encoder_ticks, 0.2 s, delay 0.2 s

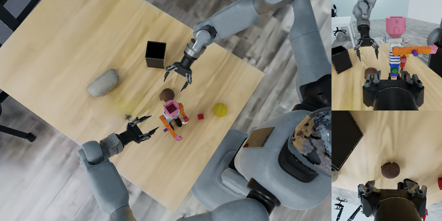R joints -145 -52 63 87 -121 -22 28, 472 -95 78, 4 72 -70, -98 -11 -17, 87. L joints -1 -39 62 -69 -56 -18 80, 434 105 159, -32 -84 -44, -94 35 0, 57. Camera 251 250 1356, 14 -18 -97, -82 -57 -1
398,1455,2759,3044,674,1801,2365,87,2032,1601,2751,1266,1415,1847,2953,57

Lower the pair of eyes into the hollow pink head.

343,1511,2797,3026,821,1802,2420,88,1927,1560,2823,1256,1544,1941,2902,57
